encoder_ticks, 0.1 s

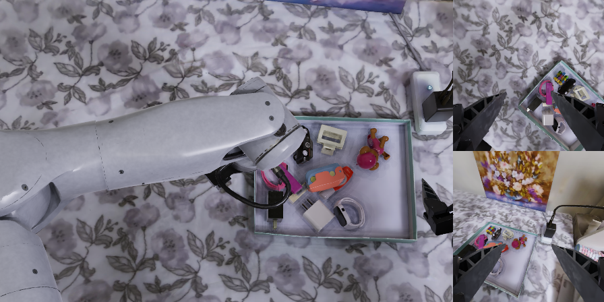R joints 13 26 -45 -132 65 15 -7, 360 -299 205, 80 22 -56, 28 -96 2, 78. L joints 9 -65 3 -98 -165 -27 87, 386 22 163, 11 9 -99, 67 -74 1, 77. Camera 97 40 1091, 32 1 -95, 3 -100 0
2198,2342,1539,544,2792,2213,1970,78,2155,1303,2086,929,175,1743,3038,77

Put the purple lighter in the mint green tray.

done
